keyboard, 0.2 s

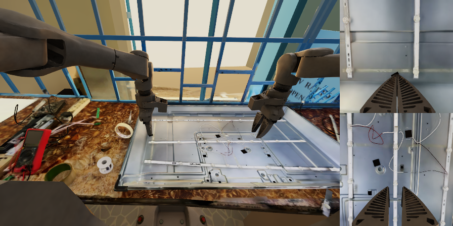R 433 474 488, 0 100 0, -3 0 100, 34. L -101 517 525, 0 100 0, 1 0 -100, 0. Base. Camera 545, 1 59 81, 100 -1 0

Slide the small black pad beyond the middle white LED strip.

R> x1 L> d1 r8 s1 z15
